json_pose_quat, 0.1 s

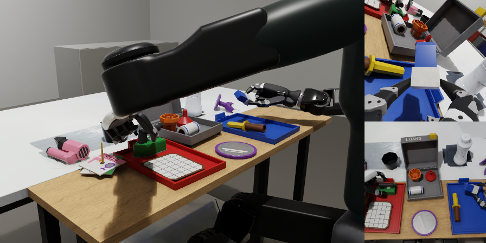R 451 -189 89, 49 83 -26, 79 -31 53, 33, tips 21 67 204, 17 120 202, 3 69 135, -20 76 137, -43 84 138. L 495 211 49, -1 -62 -78, 100 -1 0, 62, tips 4 74 186, 9 156 181, 20 97 133, 42 104 129, 65 111 125. Camera -164 746 349, 67 -68 -29, -72 -70 0
{"right": {"position": [0.451, -0.189, 0.089], "rotation": [0.139, -0.549, -0.572, -0.593], "gripper": 0.033, "thumb": [0.021, 0.067, 0.204], "index": [0.017, 0.120, 0.202], "middle": [0.003, 0.069, 0.135], "ring": [-0.020, 0.076, 0.137], "little": [-0.043, 0.084, 0.138]}, "left": {"position": [0.495, 0.211, 0.049], "rotation": [0.232, 0.672, 0.664, -0.233], "gripper": 0.062, "thumb": [0.004, 0.074, 0.186], "index": [0.009, 0.156, 0.181], "middle": [0.020, 0.097, 0.133], "ring": [0.042, 0.104, 0.129], "little": [0.065, 0.111, 0.125]}}

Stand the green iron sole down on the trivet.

{"right": {"gripper": 0.000}, "left": {"position": [0.493, 0.209, 0.039], "rotation": [0.228, 0.674, 0.662, -0.233], "gripper": 0.067, "thumb": [0.004, 0.075, 0.186], "index": [0.009, 0.155, 0.181]}}
